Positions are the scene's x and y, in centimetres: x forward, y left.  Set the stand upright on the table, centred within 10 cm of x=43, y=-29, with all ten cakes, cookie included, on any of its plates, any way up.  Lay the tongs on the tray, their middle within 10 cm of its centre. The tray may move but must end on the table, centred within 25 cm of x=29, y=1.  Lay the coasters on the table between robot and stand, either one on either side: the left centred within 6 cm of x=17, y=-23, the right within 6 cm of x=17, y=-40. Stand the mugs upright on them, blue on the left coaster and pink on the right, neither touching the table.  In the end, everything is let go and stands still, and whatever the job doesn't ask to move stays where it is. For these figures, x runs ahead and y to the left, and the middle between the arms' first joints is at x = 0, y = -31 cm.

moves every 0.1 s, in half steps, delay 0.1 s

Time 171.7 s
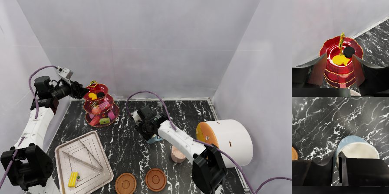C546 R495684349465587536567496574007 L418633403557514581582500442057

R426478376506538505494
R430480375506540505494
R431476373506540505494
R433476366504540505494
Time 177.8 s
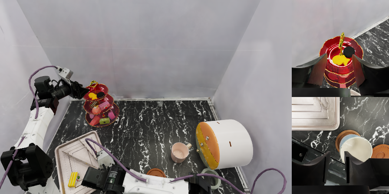C546 R463678300474583548587499549032 L418633403557514581582500442057

R656470531497502490500
R679484549
R675490559
R657494560504496507500
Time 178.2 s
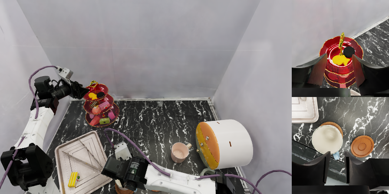C546 R491677306482587547589494546032 L418633403557514581582500442057

R644500560505492509500
R640506559506490506500
R640506559506488506500
R638508560506486505500
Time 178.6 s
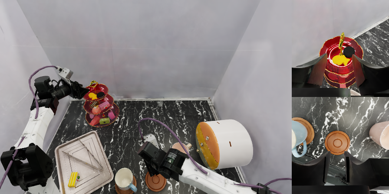C546 R517679316482586548590495543032 L418633403557514581582500442057

R626508555506484505500
R614508550506482505500
R578506536506478505500
R553502528506478505500
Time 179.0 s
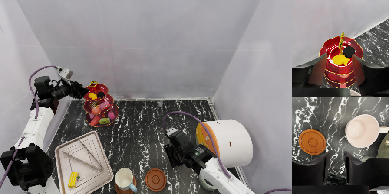C546 R541682324484586548591495540032 L418633403557514581582500442057

R515496514506478505500
R496494508506482505500
R491494505506488505500
R491494505506494505500
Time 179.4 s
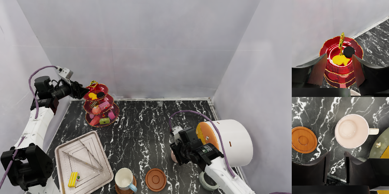C546 R543682326480586547588495547032 L418633403557514581582500442057

R493494504506496505500
R493494504504498505500
R495494504504498505500
R497496503
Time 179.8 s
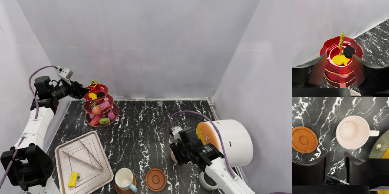C546 R543682326478585547587495549032 L418633403557514581582500442057

hold
hold
hold
hold
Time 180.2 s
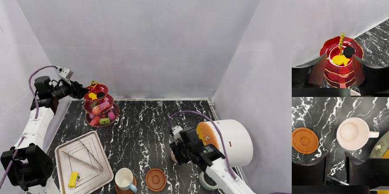C546 R542681326477584548587496549032 L418633403557514581582500442057

hold
R486516529504502501500
R470530560509502503500
R463550570509502501500
R463562570509502501500
R473566546506504500500
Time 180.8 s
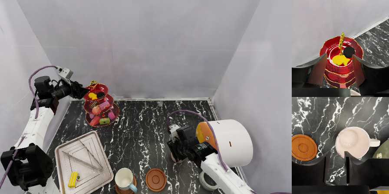C546 R539689333477584548587496549032 L418633403557514581582500442057

R480560531507502502500
R488548516502504499500
R494540508499504498500
R497516505
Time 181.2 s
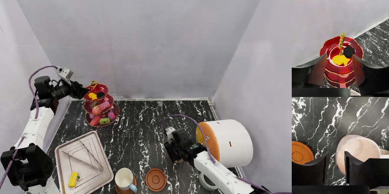C546 R538698335476585548587496550032 L418633403557514581582500442057

R501502497500502500500
R501496497500502500468
R501496497500502500468
R499496496499502498480
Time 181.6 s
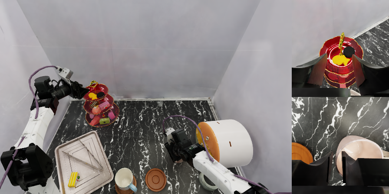C546 R538699335476585548587496550007 L418633403557514581582500442057

R499496496499502498494
R499496496499502498494
R499496496499502498494
R502478493
R507462487
R509440482
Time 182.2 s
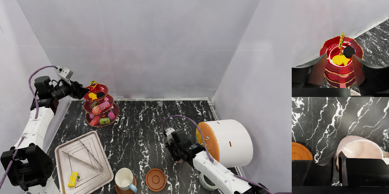C546 R538699334477586546587496550007 L418633403557514581582500442057

R508418487
R504412499509502501494
R502420506509502503494
R502446506507502502494
